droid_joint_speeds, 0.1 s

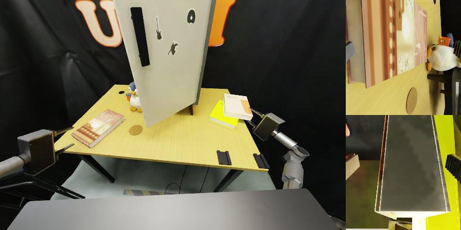R joints 121 -75 -39 -51 78 70 -9, 690 -527 65, 93 36 1, 1 0 -100, 80. L joints -76 -73 59 -144 -43 73 -70, 512 515 110, 88 -11 -45, 42 -25 87, 92. Torso joints 487. Base. Head -2 42. Camera 142 -3 578, 74 -2 -67, -4 -100 -1

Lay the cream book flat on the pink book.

[0.12, 0.00, -0.03, 0.14, -0.05, -0.08, -0.06, 0.13, 0.00, 0.00, 0.00, 0.00, 0.00, 0.00, 0.00, 0.00, 0.000, 0.000, 0.000, 0.00, 0.00, 0.00]
